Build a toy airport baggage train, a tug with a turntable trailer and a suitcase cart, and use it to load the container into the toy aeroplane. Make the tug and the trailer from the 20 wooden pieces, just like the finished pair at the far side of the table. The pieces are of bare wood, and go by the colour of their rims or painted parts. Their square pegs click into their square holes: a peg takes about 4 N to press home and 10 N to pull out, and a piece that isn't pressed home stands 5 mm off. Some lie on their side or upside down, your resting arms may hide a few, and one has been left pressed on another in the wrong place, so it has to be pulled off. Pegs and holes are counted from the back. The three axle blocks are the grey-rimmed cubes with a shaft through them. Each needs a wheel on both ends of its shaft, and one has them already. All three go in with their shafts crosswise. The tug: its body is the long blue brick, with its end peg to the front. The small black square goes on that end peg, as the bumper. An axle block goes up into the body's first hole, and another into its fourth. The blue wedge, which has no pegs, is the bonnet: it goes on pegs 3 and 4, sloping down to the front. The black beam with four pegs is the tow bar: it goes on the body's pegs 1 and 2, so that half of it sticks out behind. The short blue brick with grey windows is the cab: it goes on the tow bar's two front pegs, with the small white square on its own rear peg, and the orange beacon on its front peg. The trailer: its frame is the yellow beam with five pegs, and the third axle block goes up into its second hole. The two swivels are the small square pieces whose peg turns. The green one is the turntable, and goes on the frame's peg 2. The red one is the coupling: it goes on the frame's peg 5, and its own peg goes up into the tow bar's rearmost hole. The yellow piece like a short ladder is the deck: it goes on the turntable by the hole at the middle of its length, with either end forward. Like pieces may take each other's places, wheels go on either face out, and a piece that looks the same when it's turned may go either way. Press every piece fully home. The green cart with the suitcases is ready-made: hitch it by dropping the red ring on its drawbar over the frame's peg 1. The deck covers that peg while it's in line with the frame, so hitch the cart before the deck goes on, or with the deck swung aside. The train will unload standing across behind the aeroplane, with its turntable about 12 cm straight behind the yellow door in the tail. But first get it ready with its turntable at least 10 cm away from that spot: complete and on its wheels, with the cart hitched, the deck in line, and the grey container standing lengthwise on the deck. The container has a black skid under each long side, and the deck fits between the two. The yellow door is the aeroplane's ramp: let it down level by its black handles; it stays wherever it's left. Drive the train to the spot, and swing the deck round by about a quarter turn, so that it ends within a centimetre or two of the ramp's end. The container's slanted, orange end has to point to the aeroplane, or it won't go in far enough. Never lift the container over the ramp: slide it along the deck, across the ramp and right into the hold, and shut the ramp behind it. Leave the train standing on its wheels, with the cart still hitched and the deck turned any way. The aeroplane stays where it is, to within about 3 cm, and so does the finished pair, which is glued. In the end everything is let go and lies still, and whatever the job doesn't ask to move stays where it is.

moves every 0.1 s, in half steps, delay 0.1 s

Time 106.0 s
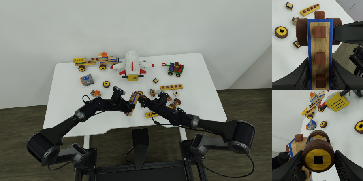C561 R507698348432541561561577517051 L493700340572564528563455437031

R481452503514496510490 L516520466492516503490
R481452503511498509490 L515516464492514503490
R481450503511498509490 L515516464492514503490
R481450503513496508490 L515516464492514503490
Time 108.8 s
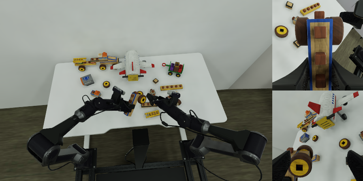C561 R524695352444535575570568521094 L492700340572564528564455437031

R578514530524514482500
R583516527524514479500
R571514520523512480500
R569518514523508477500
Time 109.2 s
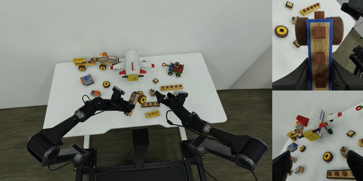C561 R536698358454530584579557523094 L492700340572564528564455437031

R576524510525504472500
R557522503519502478500
R544530495514496474500
R544540495513492465500
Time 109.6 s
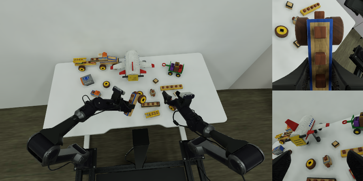C561 R548701360461525589587542526094 L492700340572564528564455437031

R547554495507488460500
R541564492502484456500
R536572493496480457500
R536576493491478458500
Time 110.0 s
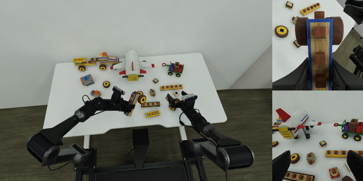C561 R557709361463530588593517533094 L492700340572564528564455437031

R541578490488476460500
R542578487486472464500
R532554491491478475500
R532552483492476481500
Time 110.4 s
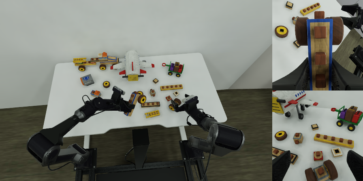C561 R563721360460544581590502543094 L492700340572564528564455437031

R539558479492476484500
R541558478492474484500
R531556475494470492500
R524552475496470498500
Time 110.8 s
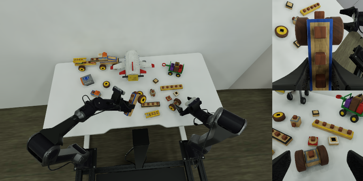C561 R570730357455552573584496555094 L492700340572564528564455437031

R517544475498472501500
R508532480499478503500
R496524491501482504500
R490520499501486504500
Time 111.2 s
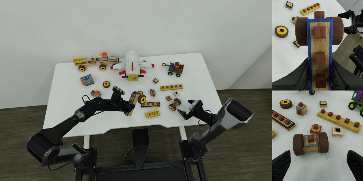C561 R574737355445553565575497566094 L492700340572564528564455437031

R488518503499490506500
R485516503498492504500
R483514504498492504500
R485512503499492506500
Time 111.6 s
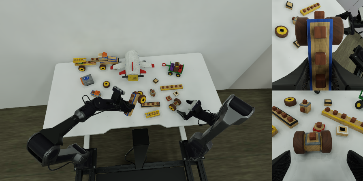C561 R572741355440552561571498571094 L492700340572564528564455437031

R489512505499494506500
R491510504
R492506503
R496502501
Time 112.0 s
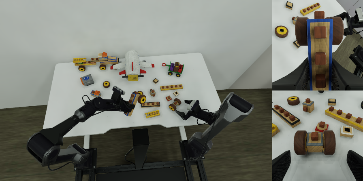C561 R571743356437551559568499574094 L492700340572564528564455437031

hold
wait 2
R481504508
R470510513
R464512514
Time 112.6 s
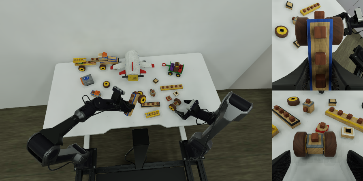C561 R569743357437551559568499574094 L492700340572564528564455437031

R476508511501500502500
R481510508
R483510507
R483510507
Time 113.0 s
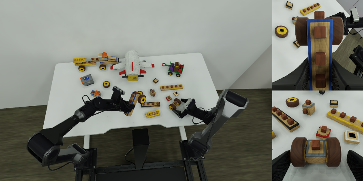C561 R566745360437550559567499574094 L492700340572564528564455437031

R487508509
R487508509
R487508509
R489508509
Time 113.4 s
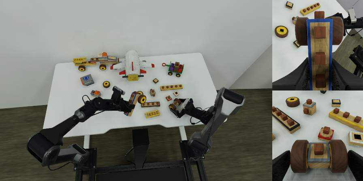C561 R563746361436550558567500574094 L492700340572564528564455437031

R494504506
R498502504
hold
hold
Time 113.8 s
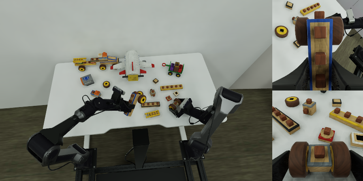C561 R562747362436550558568500574094 L492700340572564528564455437031

R500500500500500500460
R500500500500500500460
R501500502500500500460
R500500500500500500460
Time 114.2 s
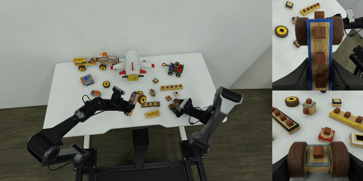C561 R562747362436550559568500574075 L492700340572564528564455437031

R500500500500500500460
R500500500500500500460
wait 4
R507478493 L479480490
R514454488 L456462481
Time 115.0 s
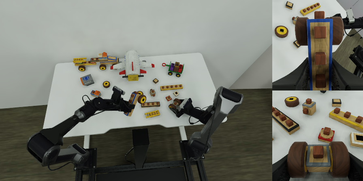C561 R562747362436550559568500574075 L492700340572564528564455437031

R530440468 L454446506501492502490
R540438452498498497490 L462442537505482504490
R518458455494494487490 L478452568505474504490
R491476468491490479490 L488466580505470504490
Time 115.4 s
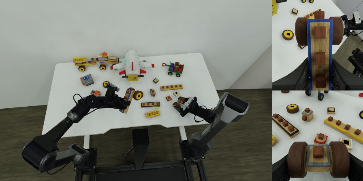C561 R567737360437549560567496574075 L486690342571563533567457439031

R475486480491490475490 L494478588505470504490
R481494486493494483490 L496494567503478505490
R483494492494496480490 L499490568506478501490
R482490495496498476490 L502482575507476500490
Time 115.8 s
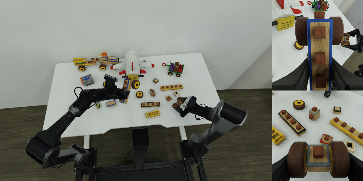C561 R564734357440558555562491578075 L485685354564563544575459448031

R477488498497498471490 L504474589509472496490
R487492499498500479490 L503482565508478497490
R488484503501502480490 L506476563507480496490
R484472508506504477490 L508466567507478493490
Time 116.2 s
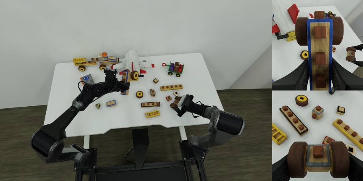C561 R560731357446565554558483579075 L485682364559561553581459457031

R477462513510506472490 L509456578509474489490
R490472514508506480490 L507468558508480490490
R475450524514512481490 L500452562504476485490
R453426531521516481490 L496434570501472480490
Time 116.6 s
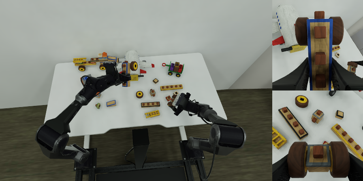C561 R556727358454569556555473579075 L486676374555556562583456466031

R436426530518516491490 L486436562496470479490
R436438526513516498490 L475454543489472483490
R437452520509512503490 L471474529486474486490
R476466525509518496490 L463498517477474487490
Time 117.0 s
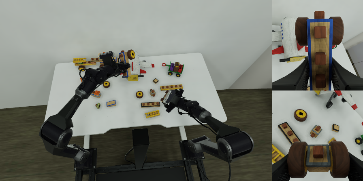C561 R543718361459566562556464575075 L484665382552552568581445480031

R518480534513526491490 L455514508472472487490
R532488530507524488490 L466518506478480493490
R495486522502518492490 L471532500479482494490
R455486515499510496490 L472540497481484496490
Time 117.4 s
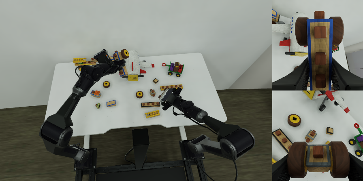C561 R541715364466564569561460568075 L478665382547557567578438499031

R436488511499508498490 L471546493478482495490
R431496508499512498490 L475558488473484496490
R430498506503514498490 L477560484472484497490
R432496506505514497490 L482560483473486496490
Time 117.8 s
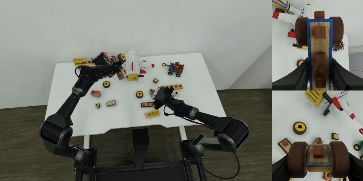C561 R529715364468566568562461568075 L475672381543565563576436514031

R433494501509514496490 L494562480472486494490
R430492496511514495490 L503566476471488495490
R435492495511514498490 L511564476471488495490
R438480493512512497490 L526570473465490494490
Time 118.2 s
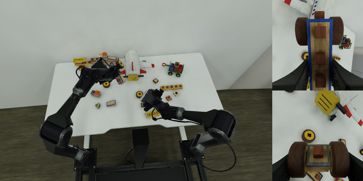C561 R514717361473565571563457564075 L473681377540573555572437530031

R441470491511512498490 L542580470460492493490
R461470495509510499490 L538566475468494495490
R487478502506508498490 L544560473469496497490
R504486507506508498490 L548550475472498497490
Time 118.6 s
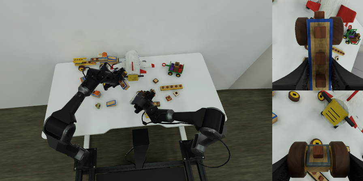C561 R505714359474563573565455562075 L478689373541580544569441543031

R511490509506508498490 L548548475473498496490
R509490511504506499490 L541538482479498497490
R508490509504506499490 L536530486483498497490
R508488509504506499490 L531524489487498499490
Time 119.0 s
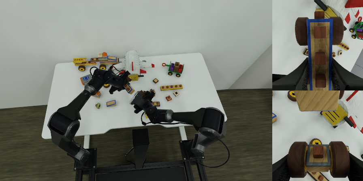C561 R505714359475563574565454561075 L485695370543584533567446551031

R506490508504504499490 L528520488488500501490
R503492505 L524518489490500499490
R502496503 L521518491490500499490
R499496503 L519518492491500501490
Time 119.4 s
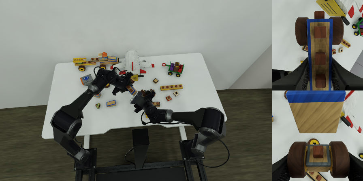C561 R506714360477562575566453559075 L489697368544585529566448554031

R499496503 L519518492491500501490
L519518492491500501490
L516516495494498502490
L509514496
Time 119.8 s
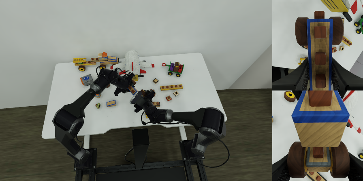C561 R505713360477562575566453559075 L492698367544586525566450556031

L506512498
L503512501
L503512501
L503512501
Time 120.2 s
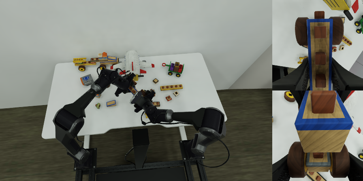C561 R505713360477562575566453559075 L492698367544586525565450557031

L503510501
L500506500
L498504501
hold
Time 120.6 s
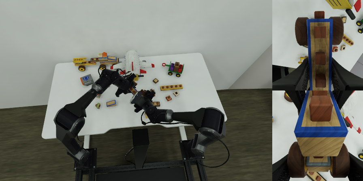C561 R505713360477562575566453559075 L493700367544587524566451557031

hold
hold
R498488497499502498490
R492476496496504498490
R494478494
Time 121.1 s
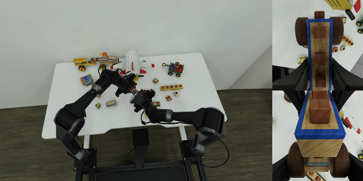C561 R505712361477562575566453558075 L493700367543587525566451557031

R496486493
R501496494
R502500496
R502500496
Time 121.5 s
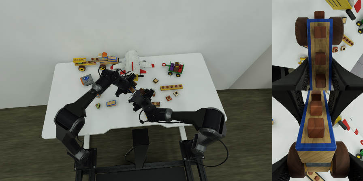C561 R504709360479563575566452558075 L492700367543587525566451557031

hold
hold
hold
hold
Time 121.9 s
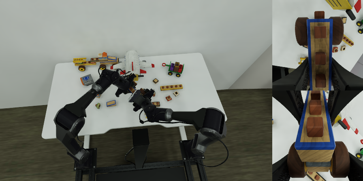C561 R504709360479563575566453558075 L492700367543587525566451557031

hold
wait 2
R497502499
R496504498
R496504498
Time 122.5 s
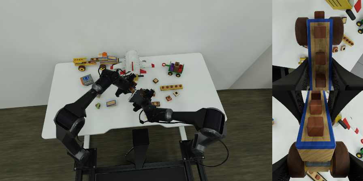C561 R504709360479563575566453558075 L492700367543587525566451557031

R497504499
R498502501
R498500501
R496496501
R496494501
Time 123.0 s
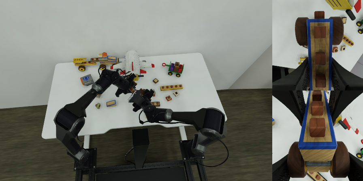C561 R504709359479563575567453558076 L493700367543587525566451557031

R496496501
hold
hold
hold
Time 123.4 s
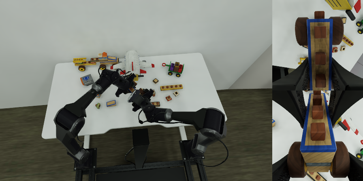C561 R503708359479563575567453558076 L493700367543587525566451557031

hold
R493492500501498502490 L502506499498502501490
R488482501503498505490 L501512497
R484474498504496507490 L502516496497504502490
R480468499504496507490 L502520496498504504490
R477464498504494509490 L502522496496504505490
R478466500506494508490 L502522496496502505490
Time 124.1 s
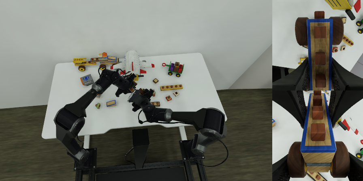C561 R503708359480564574567453558076 L493700367544587525566451556031

R476462499507494510490 L502524496496502505490
R473456499506492513490 L502528496495502503490
R470452498506492513490 L504530495494502506490
R466446499507490514490 L503532493494504506490
R467448498509492513490 L503532493494502506490
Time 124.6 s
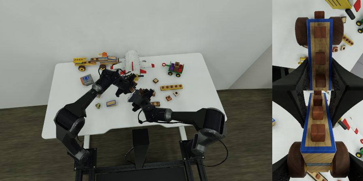C561 R503708359480564574566453558076 L493700367544586525566450556031

R470450498509492513490 L501532494494502506490
R473456499509492513490 L501532494494502506490
R471456500507492514490 L501532494494502506490
R473456499507492514490 L501532494494502506490
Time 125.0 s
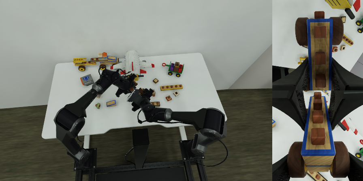C561 R503707359480564575567453558076 L493700367544586525566450556031

R473456499509492513490 L501532494494502506490
R473458499506492513490 L501532494494502506490
R474460498506492513490 L501532494493502504490
R476464499505492511490 L501532494493502504490
R478470500505494511490 L502532492492504506490
R489486502502498506490 L506532487492504506490
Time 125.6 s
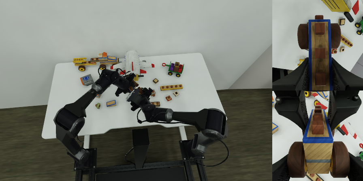C561 R501703359476561575566453559076 L492700368543586527566450556031

R494496502 L509532485492506506490
L509532485492506506490
L511532483492506506490
L511532483492506506490
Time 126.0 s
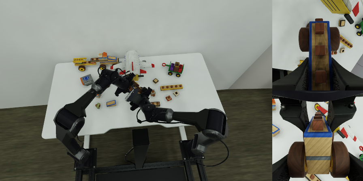C561 R499702359474560576566454559076 L491700368543586527566450556031

L512532482491506504490
L512530482491508504490
R504504502 L512530482491508504490
R504504502 L514530481491508504490
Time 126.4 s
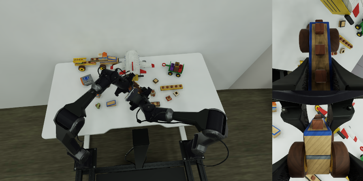C561 R499701359473560576567455559076 L491700369542587527566450557031

R504504502 L514530481491508504490
R504504502 L514530481491508504490
R503504501 L514528481492508503490
R503504501 L514528481492508503490
R503504501 L514528481492508503490
R514516503497504495490 L512516485494506502490
R522526505496506491490 L508508487496506501490
R522526505497506492490 L508508487496506501490
R527534504495508489490 L508500490497506499490
R532542505494508487490 L508494490499504498490
R535546506493510486490 L506490491
R535546506493510486490 L506492491
R538550506492510484490 L506488491501504497490
R542556506493512483490 L507484493
R545560506492512481490 L506480494502504496490
R548564507491514479490 L506476494504504495490
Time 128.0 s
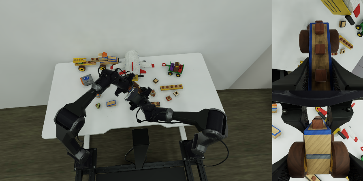C561 R499701359473560576567455559076 L491700369542587527566450557031

R549568506490514478490 L506474494504504495490
R549566506491514479490 L507474496504504495490
R549566506491512479490 L506474494504504495490
R549566506490512481490 L506474494504504495490
R549566506491514479490 L506474494504504495490
R549566506490514478490 L506474494504504495490
R551566505491514479490 L506474494504504495490
R547562505491512479490 L506476494504504495490
R545560504491512482490 L507476496504504495490
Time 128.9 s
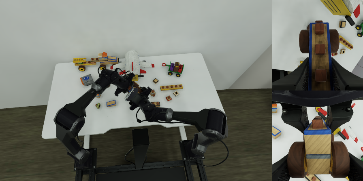C561 R498701359472560575567456560076 L491700369542587527565451557031

R545558504491512479490 L507476496504504495490
R545558504491512479490 L507476496504504495490
R535548503493510486490 L509486492501506497490
R527536501495506489490 L511498488499506498490
R527538501495506489514 L511496488499506498490
R527538501494506487514 L511494488
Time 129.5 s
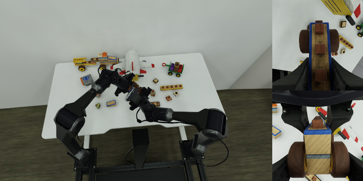C561 R498702359472560575567456560076 L491701369542587527566451557031

R528538503496508486511 L511492491
R519534497497502485500 L506492494
R517530493497500485500 L502492499
R516528492497500485500 L502494499
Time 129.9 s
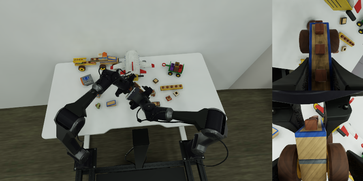C561 R500703360475561575570457558088 L492701367543587525567451555031

R520508472498498487500 L502494499
R521484452498498489500 L500494500
R531484434491502494500 L500496500
R540492426483504497500 L501496502
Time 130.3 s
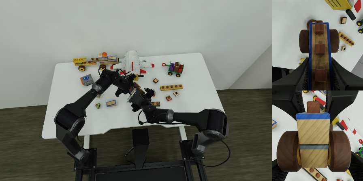C561 R504704356479563575567454558088 L492700367543587525567451555031

R537504437482504498500
R539526443475502495500
R540542445468498492500
R535544451471496493500
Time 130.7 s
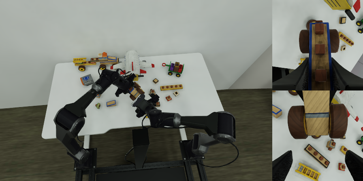C561 R511706346483572568569459560088 L492700367543587525567450555031

R533550452467494493500
R534556454463494495500
R523544463472494497500
R520546461468492502500
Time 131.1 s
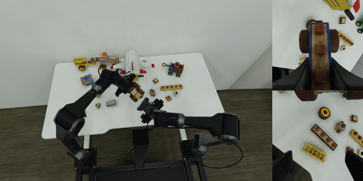C561 R518714339488584553566467568088 L492700367543586525567450555031

R518552459462492508500
R520554461458492516462
R517550465459494522462
R517528489470498534476
